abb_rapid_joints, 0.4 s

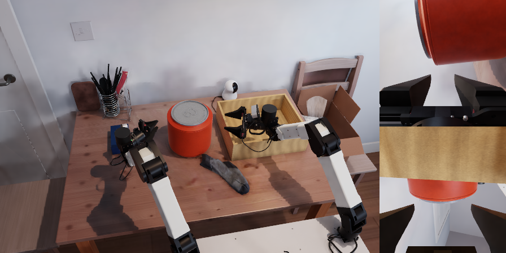R joints 18 140 95 41 -54 -2, 527 27 151, 29 96 -2, -96 29 3, 88. L joints 20 135 87 51 73 -84, 556 340 153, 62 -78 -1, 9 7 -99, 39. Camera -455 370 1113, 71 -13 -69, -18 -98 0
T_ROB_R: MoveAbsJ [18.3,140.2,94.5,41.4,-54.0,-2.5], vmax, fine, tool0;
T_ROB_R: g_MoveTo 87.8;
T_ROB_L: MoveAbsJ [20.4,135.3,86.7,50.6,73.2,-84.2], vmax, fine, tool0;
T_ROB_L: g_MoveTo 38.7;

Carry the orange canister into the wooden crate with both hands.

T_ROB_R: MoveAbsJ [18.7,147.4,107.7,35.1,-57.6,-3.0], vmax, fine, tool0;
T_ROB_L: MoveAbsJ [19.5,140.2,94.7,46.9,75.4,-88.9], vmax, fine, tool0;
T_ROB_L: g_MoveTo 37.5;
